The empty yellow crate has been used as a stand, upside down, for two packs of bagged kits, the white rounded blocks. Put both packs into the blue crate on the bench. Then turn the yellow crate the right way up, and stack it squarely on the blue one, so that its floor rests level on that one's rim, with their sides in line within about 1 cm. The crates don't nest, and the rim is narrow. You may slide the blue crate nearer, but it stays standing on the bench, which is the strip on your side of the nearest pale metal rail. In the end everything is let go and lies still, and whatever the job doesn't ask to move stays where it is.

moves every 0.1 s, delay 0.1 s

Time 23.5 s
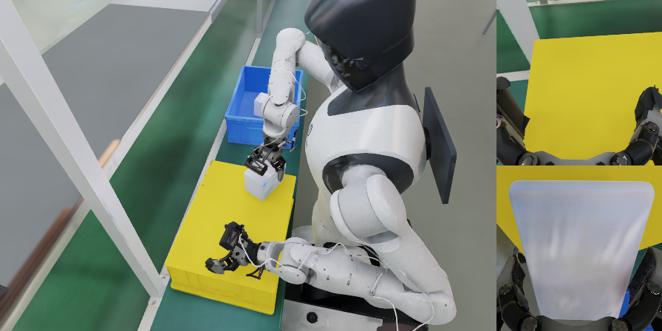C548 R518705429485597481421500562113e541631517 L477707361409527531532499595120e610682319

R499501501500501500460
R499501501500501500460
R499501501500501500460
R499501501500501500460
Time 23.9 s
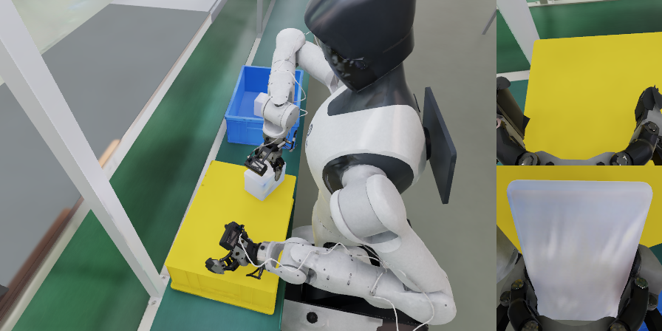C548 R518705429485597481422500562095e541631517 L477707361409527531532499595120e610682319

R499501501500501500460
R499481501
R499461501
R495467499
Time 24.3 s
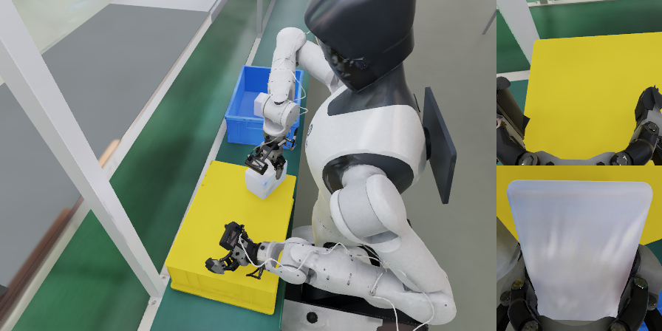C548 R519701430487597482422501563095e541629517 L477707361409527531532499595120e610682319

R495487499
R499499501
R499499501
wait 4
R491499513500502500490
R484499526500505500490
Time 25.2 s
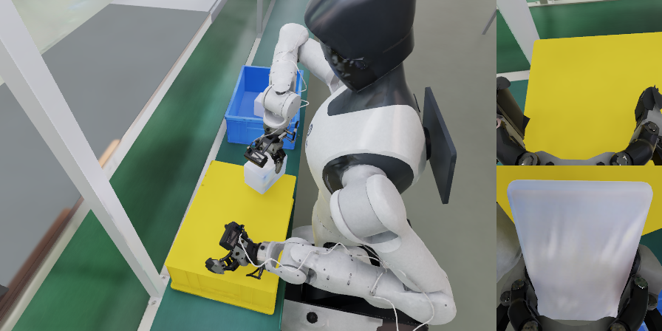C548 R517696430485597481422500563095e543627518 L477707361409527531532499595120e610682319

R479500533500507500490
R486501523500505500490
R486501523500505500490
R484500528500505500490e519496511
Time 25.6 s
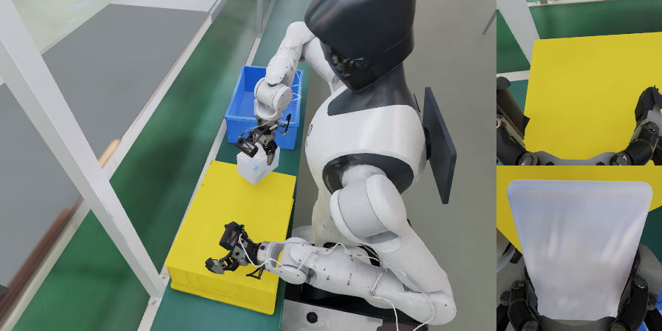C548 R511696440484597482426500568095e551627523 L477707361409527531532499595120e610682319

R479500534500506500490e521496511
R486500523500505500490
R486500523500505500490
R484500528500505500490
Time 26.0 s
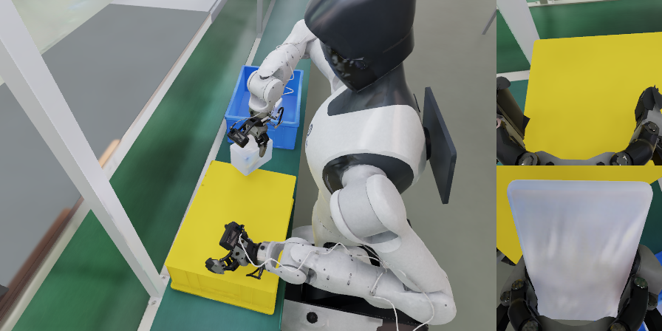C548 R505696450483597483430501572095e557627527 L477707361409527531532499595120e610682319

R480500535500507500490
R487501524500505500490
R488501524500505500490
R487500529500505500490e513497505
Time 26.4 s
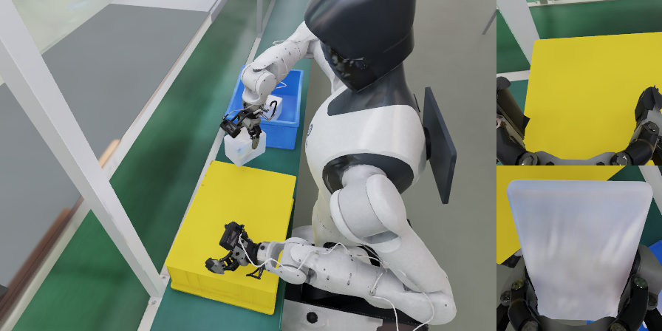C548 R500696461482597484435501576095e562628530 L477707361409527531532499595120e610682319

R484500537500508500490e515497505
R489499525500506500490
R492500525500506500490
R493500531500506500490
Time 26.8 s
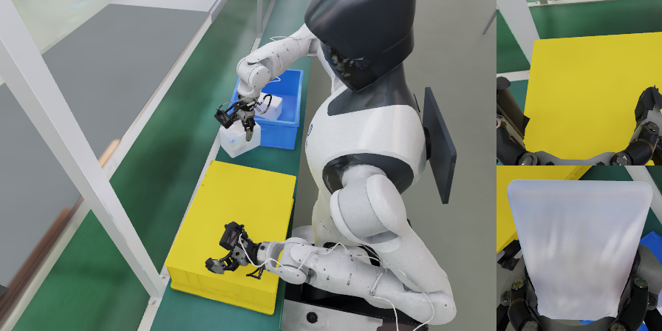C548 R495696472481597485441501581095e567628531 L477707361409527531532499595120e610682319

R491501539500508500490
R493500526500506500490
R496500526500506500490
R498500532500507500490
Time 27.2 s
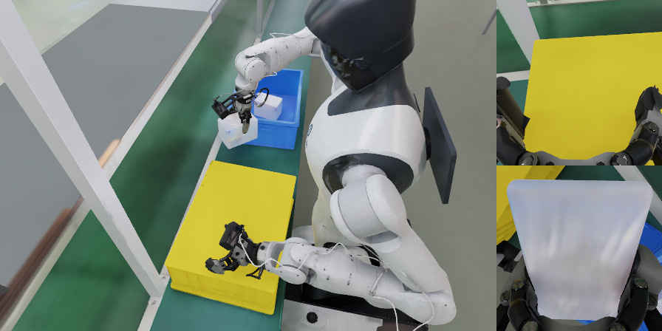C548 R492696484480597487448501585095e572629533 L477707361409527531532499595120e610682319

R498501540500509500490
R498500526500506500490
R501500526500506500490
R504500532500507500490
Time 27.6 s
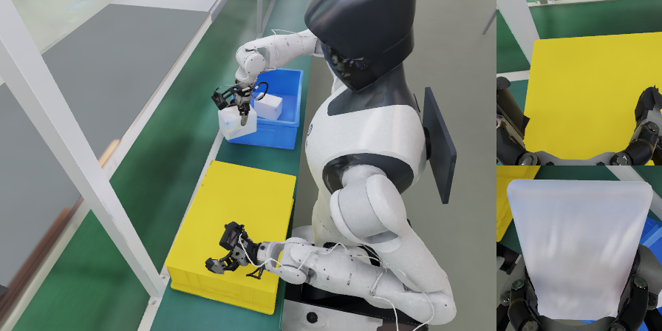C548 R492696496479597488456501590095e577631534 L477707361409527531532499595120e610682319

R505501540501510500490
R503500526500507500490
R505500525500506500490
R508500530500507500490
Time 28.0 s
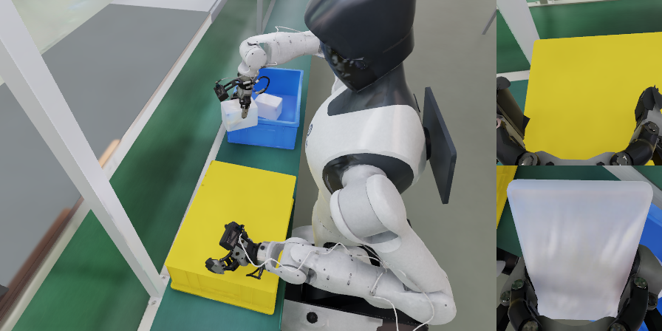C548 R494696508478597491465501594095e583633535 L477707361409527531532499595120e610682319

R510500538500510500490
R507500525500507500490
R509500525500506501490
R512500529500507500490
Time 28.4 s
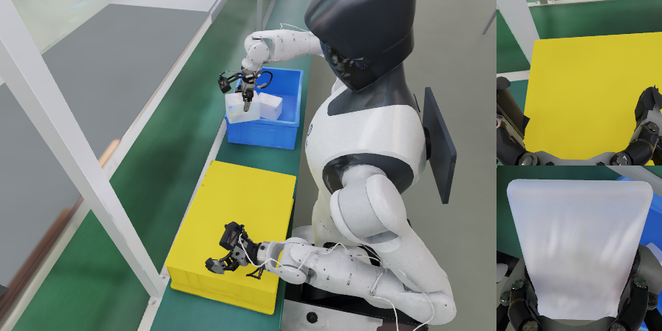C548 R497696519477597493475501597095e589635535 L477707361409527531532499595120e610682319

R515501536500510500490
R509500524500507501490
R509502524500506500490
R511505529500507500490
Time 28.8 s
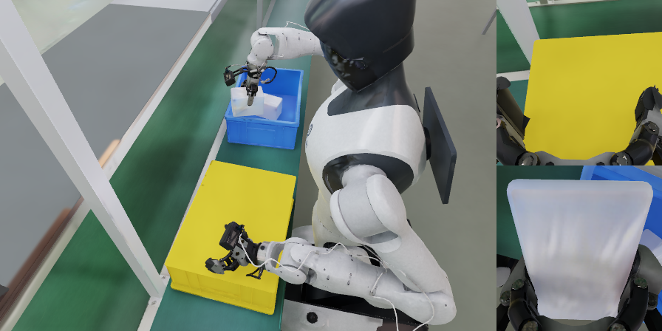C548 R502696530476597496484501599095e595637535 L477707361409527531532499595120e610682319

R514507536500510500490
R510505524500507500490
R509511521500505500490
R510519523500506500490
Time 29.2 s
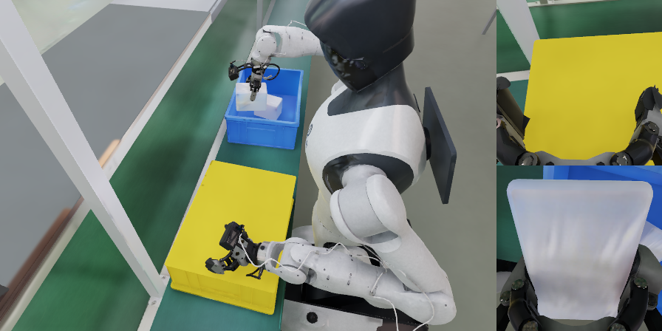C548 R506698541476597498494501600095e599639535 L477707361409527531532499595120e610682319

R514525529500508499490
R509517518500505499490
R507521513500504500490
R505529512500503500490
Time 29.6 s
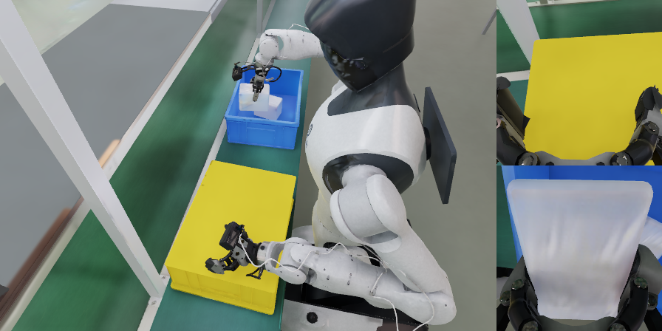C548 R509705549475597500502500600095e601640534 L477707361409527531532499595120e610682319

R510537515500504499490
R507526510
R504526505
R501533503
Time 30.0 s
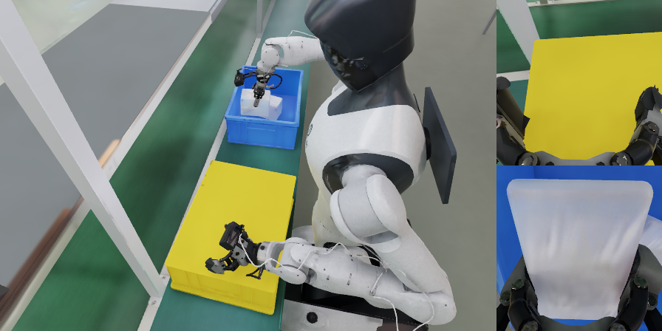C548 R511716554475597501506500600095e602641534 L477707361409527531532499595120e610682319

R504540502500501498490
R504528502
R503527501
R500532500
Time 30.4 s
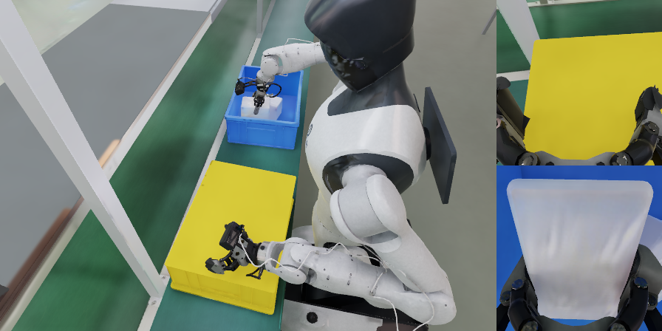C548 R511728555475597501507500600095e598640535 L477707361409527531532499595120e610682319

R503540499
R504528500
R504521501
R501520501
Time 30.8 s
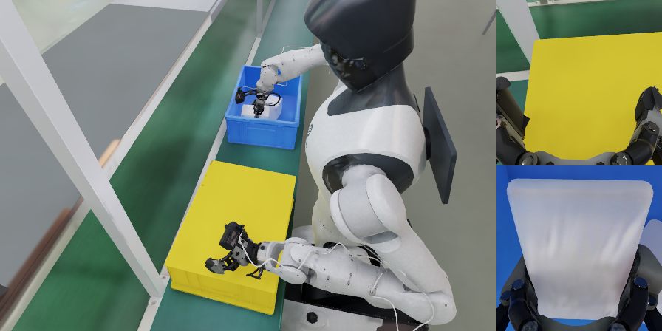C548 R512740554476597501506500600095e594640535 L477707361409527531532499595120e610682319

R501515500500500499526
R502507500500500499526
R501501501500500500522e502504500
R501501500500500500505e502504500
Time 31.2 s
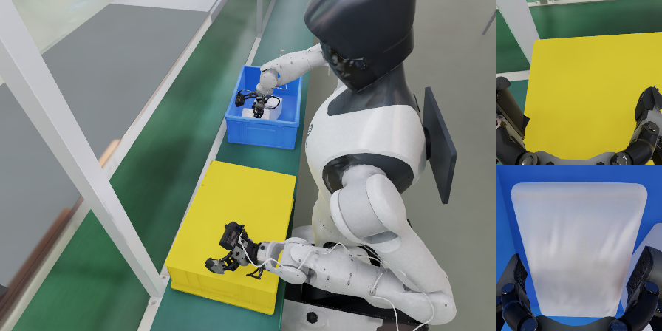C548 R511744555475597501507500600117e591641535 L477707361409527531532499595120e610682319

R503503500
R504503500
R502501500
R501478500
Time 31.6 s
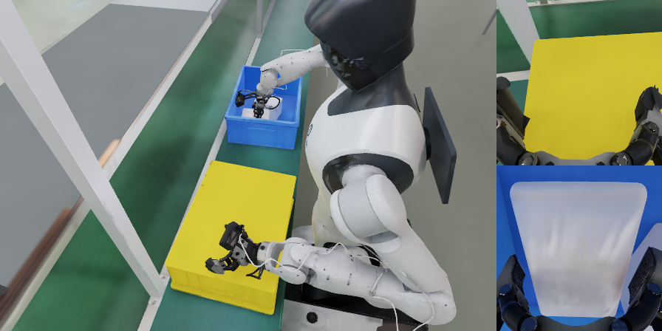C548 R512744555476597501507500600119e592641535 L477707361409527531532499595120e610682319

R501456500
R496442501
R495441500
R497464501
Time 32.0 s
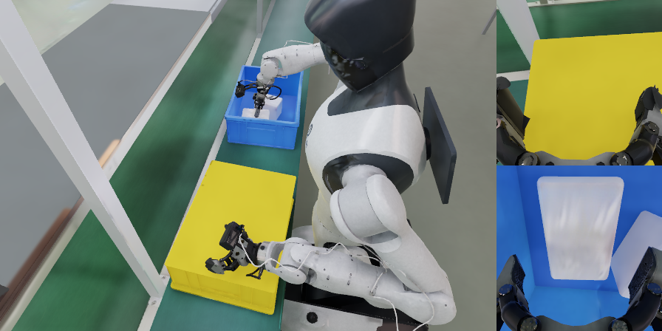C548 R513728554477597501507501600119e598640535 L477707361409527531532499595120e610682319

R497486501
hold
hold
hold
R504490490499495505460 L505499494499506499460
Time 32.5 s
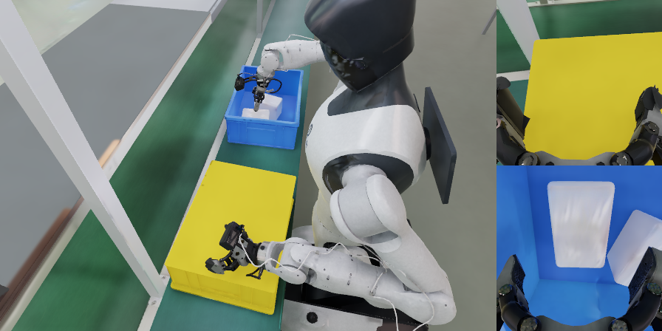C548 R512722555476597501507501600119e602641534 L477707361409527531532499595120e610682318

R508480479498491510460 L510497487497513498460
R507480480498493510460 L508497484496512498460
R507482477496494510462 L507498483496511497461
R510484472495493512473 L509500481496513496473
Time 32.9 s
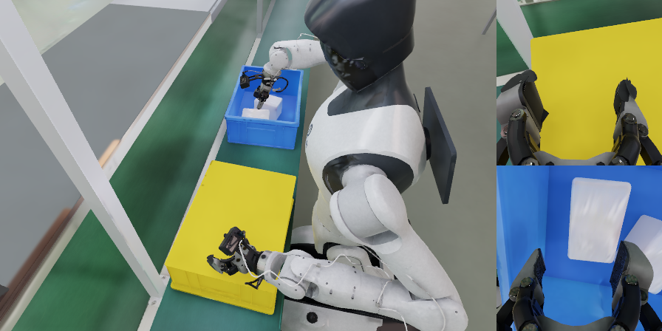C548 R514716547465594495497504600069e612642531 L480706358416530544546499589070e610677310

R511487475495495511487 L508501480495511497487
R512490474495496510500 L506504479495510496500
R512491469493496512500 L507505478495512494500
R512493471493497511500 L506505477495511494500
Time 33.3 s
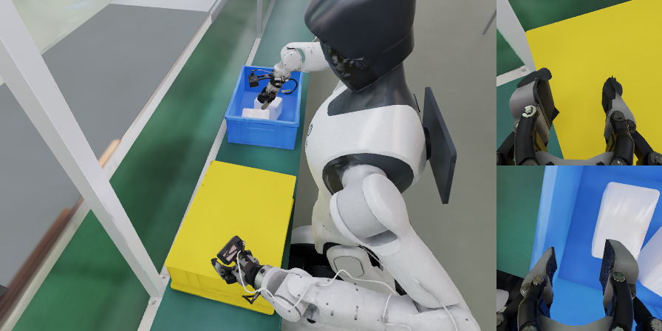C548 R518711536452586485488510599050e624645526 L484706351426537556561500579051e607671301

R514497471493498510500e528496481 L505506475495510494500
R515497468492498511500e528494479 L505509473495510492500
R518500470492498509500 L504509474495509492500
R517501471492498509500 L503510473495509492500
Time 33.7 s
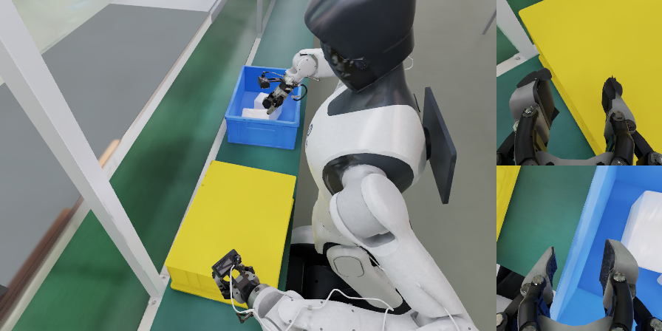C548 R523709524439575475482518597050e636645517 L486709342440548564572497569051e601665291

R516501468491498510500 L504512471495509491500
R516501470491499509500 L502512472495507491500e475472475
R515502470492499508500 L504514475496506490500e474470476
R514503468492499509500e517498478 L507518477497506488500
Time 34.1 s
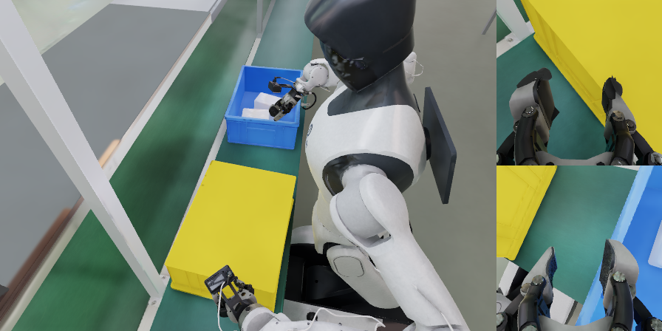C548 R529709512430563465477527593050e645646508 L488713332454558568579491561051e593656282

R515503465491499510500e515498478 L507520476497505488500
R515508465492499507500 L507521481498503488500
R512511465493499505500 L509523486500501487500e475478488
R509510465493499506500 L511524489501500487500e473477489
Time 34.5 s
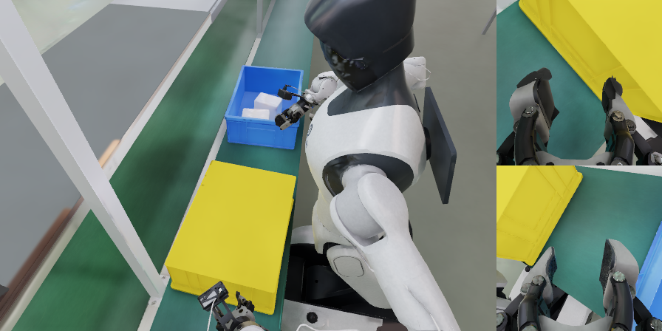C548 R534711498424550457471533590050e650647500 L490720324468565569580479556051e583649277

R506507476495500504500 L509518491500500491500
R504510477497501502500e502498496 L509518496501498491500
R502514472498500501500e501498499 L510520500503496490500
R505520465497499500500 L511524499503495489500
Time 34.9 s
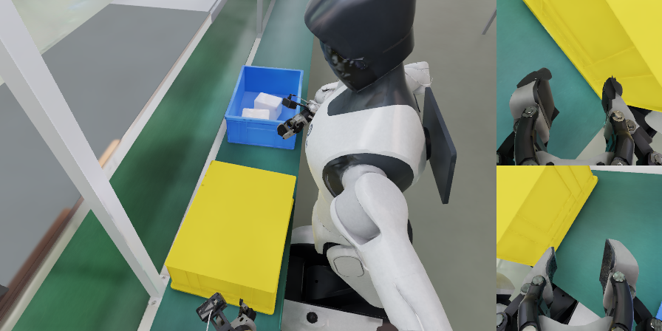C548 R536715488422543455470536588050e653650495 L494728322476567570575467557051e575643274

R502513477 L508517499502496492500e484491497
R500514479498501500500 L507516502502496493500e483490498
R498519477500501498500 L510519504503494491500
R497523471499501497500e496510503 L513523504503493490500
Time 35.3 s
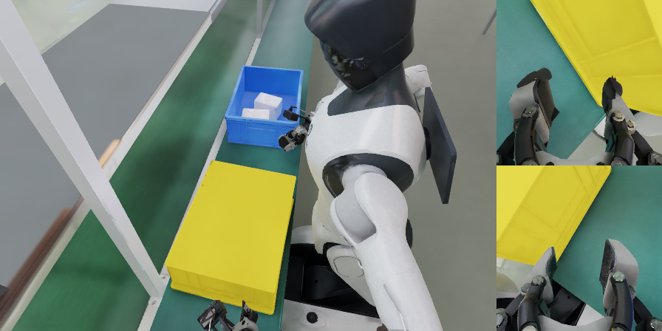C548 R537722478422543454470538587050e653653493 L497735323479567571566456561051e569640273

R497514479e496506505 L508516503502496493500
R498516480500500498500 L508515503502496493500
R496523479502501496500 L508518504503494492500
R495525475502501495500 L511521505503493491500
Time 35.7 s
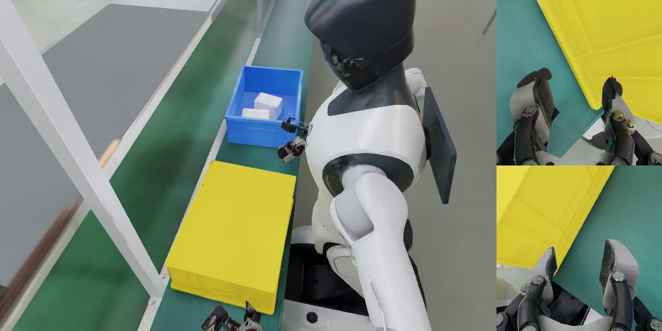C548 R536730469423546456472539588050e651657493 L500741325480566573556446563051e563639273

R496518482501501497500 L508515503502496493500e487502502
R497515485500501497500 L503506501501499497500e495503501
R497516488501501497500e494510502
R497514488501501497500e494510503
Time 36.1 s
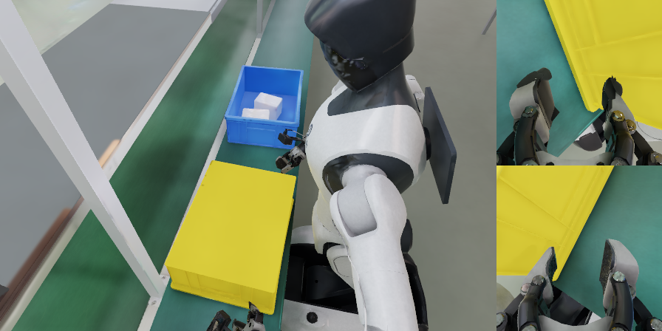C548 R534737461425551458476538589050e650663492 L503746326482565574548441565051e558639273

R499512490
R499509492501500498500
R499508495
R499506495
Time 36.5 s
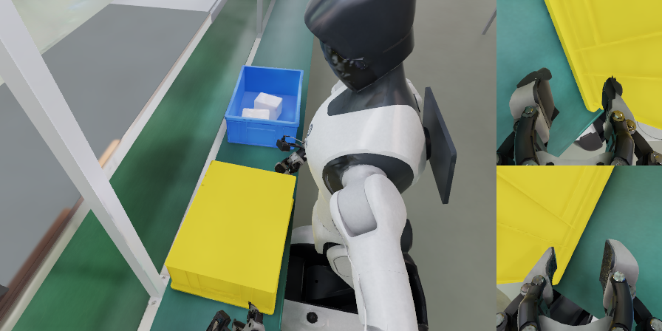C548 R533741457426553459477538590050e648666492 L503746326482565574548441565051e557639273

R500507496500501499500
R500508497501501498500
R500508497
R500505498
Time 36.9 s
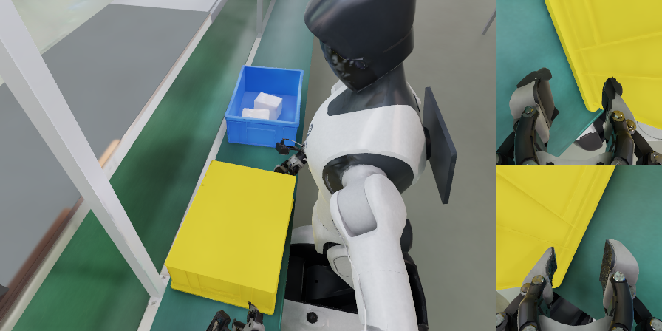C548 R533743455426554460478538590050e647668491 L503746326482565574548441565051e557639273

R501503500
R501502501
R501502501
R501502501
R501502501
R501501501
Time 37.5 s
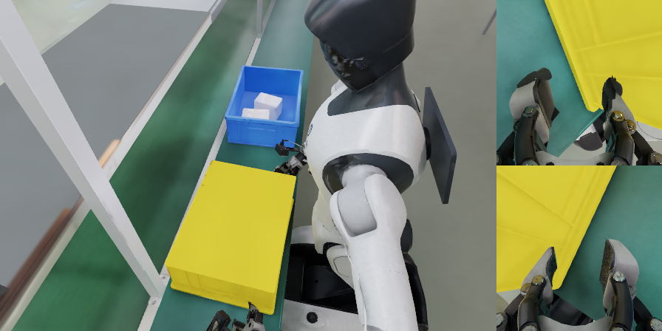C548 R533744455427555460478537590050e647669491 L503746326482565574548441564051e557639273

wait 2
R499500493 L501500507
R497500486 L503499513
R496497485 L503499513
R496496490 L502499509
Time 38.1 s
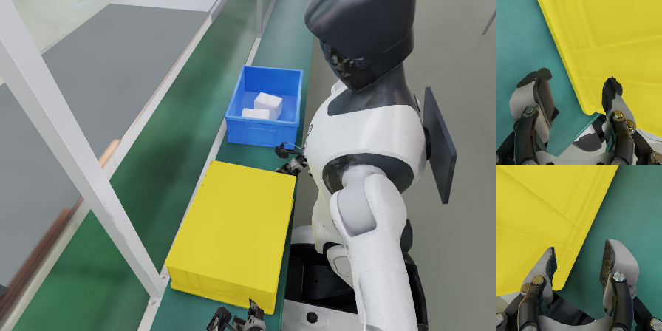C548 R533745452427556460479537590050e647670490 L503746328482565573548441565051e557638273

R496497493 L501500506
R497498494 L501500506
R497498494 L501500506
R498498493 L502499508
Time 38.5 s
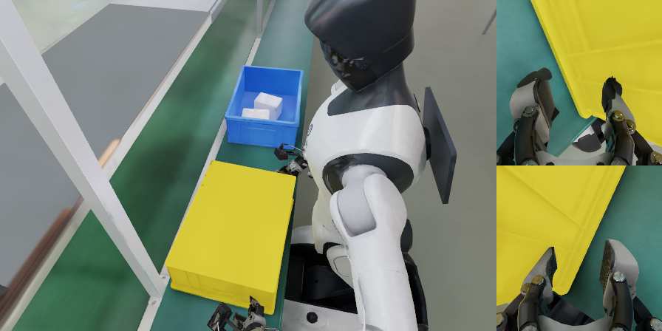C548 R532745450427556461479537591050e647671489 L504746330482566573548441565051e557638273

R498497491 L503499509
R498497489 L504498510
R499496494 L506497514
R501495498497498500500 L507497518
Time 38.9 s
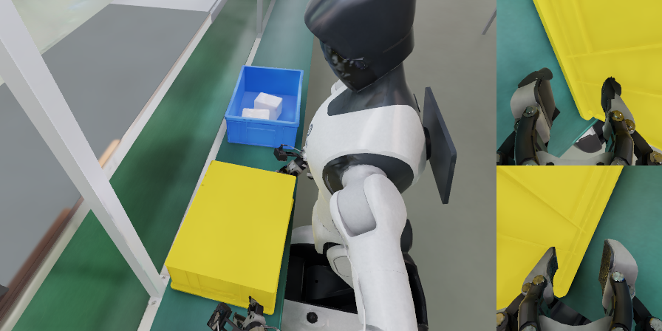C548 R531745450426556462481535591048e646672489 L503747330481567572548443567049e557638273

R502495506498498500500 L510496525
R503495509498497501500 L511496529503500500500
R504496512498497501500 L511495531503500500500
R505496513498497501500 L512495532504501500500
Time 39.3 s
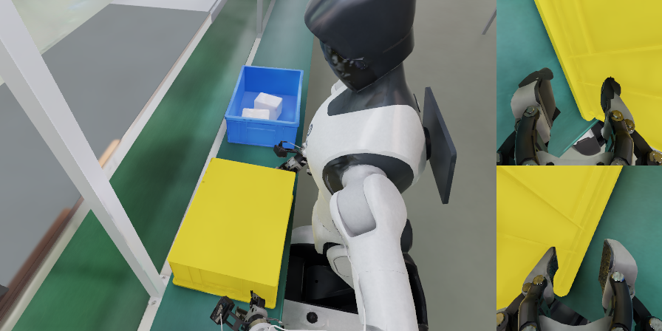C548 R532745456427556462480536591047e646670491 L505748335480568571547443568048e558639273

R505497514 L512494533504501499500
R505497514 L510494533504500500500
R504497514 L510493533504500500500
R504496513498497500500 L510493533504500500500
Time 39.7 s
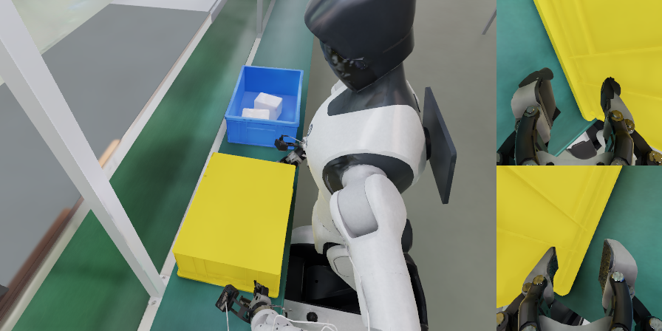C548 R533745464427556461479536591047e646667494 L508748344480568571546443568048e560642273

R504496513498497501500e497490514 L510493533503501500500
R504496513499497501500 L510493532504501500500
R504497505 L508493525504501500500
R503497502498498500500 L507493522504500500500
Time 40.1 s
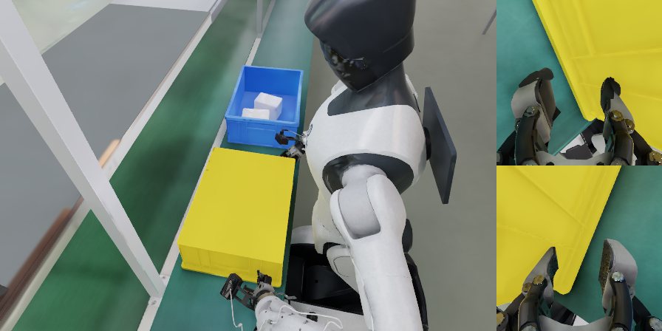C548 R534745473427556461478536591047e646664498 L510748352480568571546443568048e563645274

R503497502497498500500 L506493522503500500500
R503497503498497501500 L507493523503500500500
R502496500498497501500 L506493520504501500500
R502496498 L506493518504501500500
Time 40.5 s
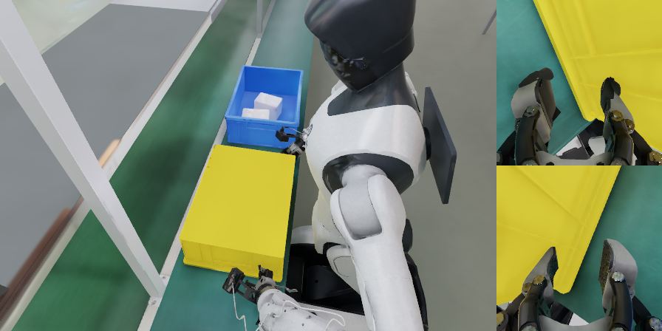C548 R535745477428556460478536591047e646663500 L511748356479568570545443569048e565648274

R502496498 L505493518503501500500
R502496498 L506493518503501500500
R501496499 L506493519504501501500
R501496497 L505493517504500501500
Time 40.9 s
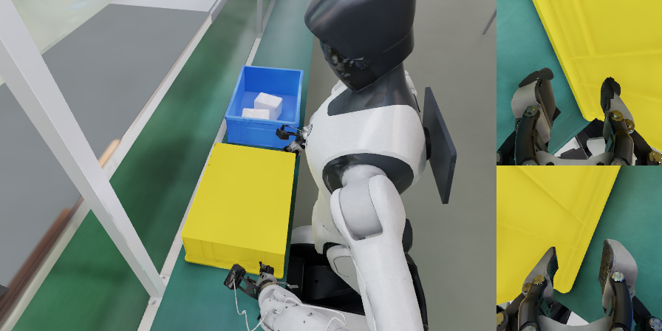C548 R536745480428556460478536591047e645662500 L512748359479568570545443569048e565649275

R501496494 L504493514503500500500
R500496491498498501500 L503493511503501500500
R500496490498497501500 L503493510503501500500
R500496490498497501500 L503493510504501500500
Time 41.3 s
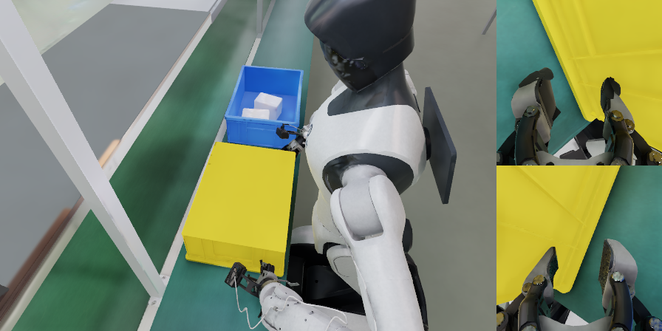C548 R536745481428556460478536591047e645662501 L512748360478568570545443569048e566650275

R500496490498498501500 L503493510504501500500
R500496490498498501500 L503493510504501500500
R500496490498498501500 L503493510503500500500
R500496490498498501500 L503493510503500500500
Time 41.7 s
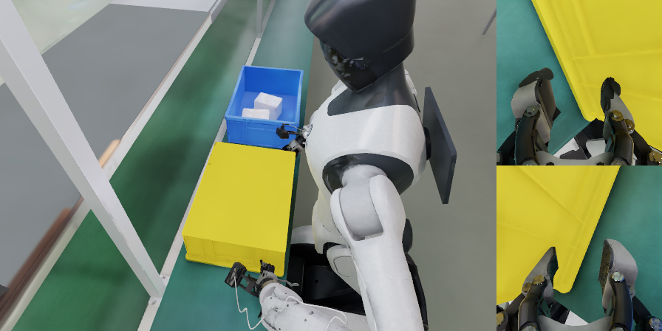C548 R536745481428556460478536591047e645662501 L513748360479568571545443568048e566650275

R500496490498498501500 L503493510503501500500
R500496490498498501500 L503493510503501500500
R500496490498498500500 L503493510503501500500
R500496490498498500500 L503493510504501500500
